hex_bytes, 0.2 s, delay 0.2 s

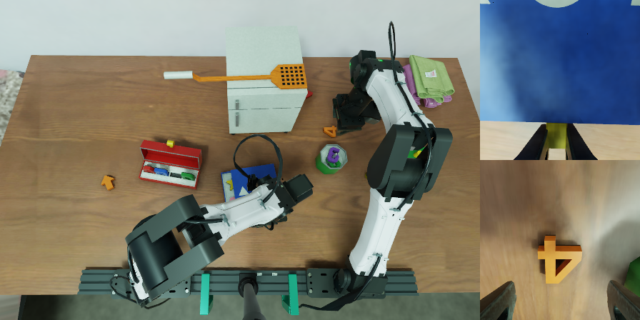R 321 733 389, -1 100 -2, 2 -2 -100, 59. L 73 769 106, -2 100 -1, 99 2 16, 12. Camera 794, 1 94 34, 100 -1 0

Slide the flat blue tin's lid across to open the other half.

8008008008008008005717FE6F4807800800800F60
